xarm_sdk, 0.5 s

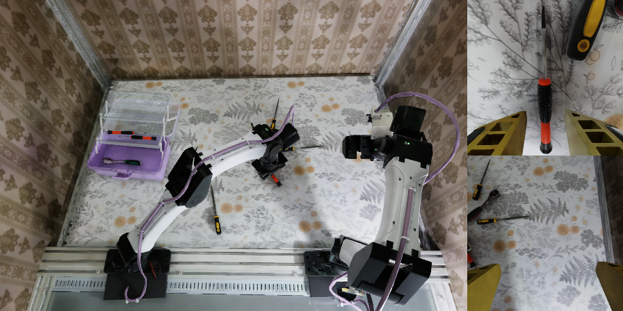R 281 -370 226, 57 -1 -82, 0 -100 1, 93. L 301 -114 22, 7 -11 -99, 56 -82 12, 34. Camera -150 -38 954, 48 5 -87, 2 -100 -5
right.set_servo_cartesian([280.8, -370.2, 226.1, 179.5, -34.4, 0.3])
right.set_gripper_position(849)
left.set_servo_cartesian([301.1, -114.0, 22.1, 172.8, 0.2, 34.0])
left.set_gripper_position(308)

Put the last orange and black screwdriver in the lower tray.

right.set_servo_cartesian([280.9, -370.1, 225.9, 179.5, -34.4, 0.4])
right.set_gripper_position(850)
left.set_servo_cartesian([300.3, -115.8, 14.7, 172.5, 0.4, 34.0])
left.set_gripper_position(316)
